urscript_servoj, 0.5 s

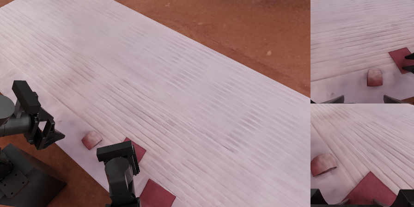R joints 49 101 37 34 -2 -2, 275 14 15, 55 68 -49, 78 -62 2, 43. L joints -39 44 39 -39 -20 -18, 200 202 132, 73 -16 -66, -21 -98 0, 74. Camera 183 -193 698, 41 32 -86, 62 -79 0
servoj([0.8543, 1.7608, 0.6464, 0.5983, -0.0330, -0.0401]) # right
rq_move(107) # right
servoj([-0.6789, 0.7693, 0.6781, -0.6862, -0.3410, -0.3156]) # left
rq_move(0) # left

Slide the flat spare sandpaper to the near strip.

servoj([0.9400, 1.6499, 0.6344, 0.3776, 0.0024, -0.0001]) # right
